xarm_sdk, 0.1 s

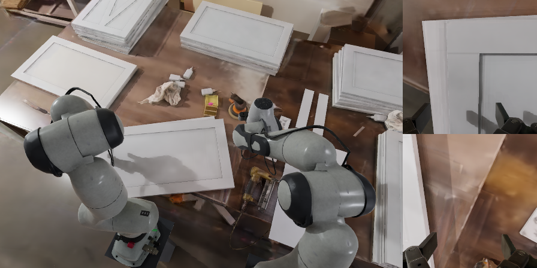R 532 -42 89, -2 -2 -100, 40 -92 1, 88. L 283 634 73, -1 0 -100, 46 -89 -1, 88. Camera -43 -15 1203, 44 17 -88, 36 -93 0
right.set_servo_cartesian([531.9, -42.0, 89.0, 179.7, 1.7, 23.6])
right.set_gripper_position(850)
left.set_servo_cartesian([283.1, 633.9, 72.9, -179.6, 0.3, 27.5])
left.set_gripper_position(850)

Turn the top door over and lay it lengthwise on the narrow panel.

right.set_servo_cartesian([506.1, -19.8, 94.6, 178.6, 4.2, 23.5])
left.set_servo_cartesian([282.3, 635.9, 60.3, -179.9, 0.2, 26.8])
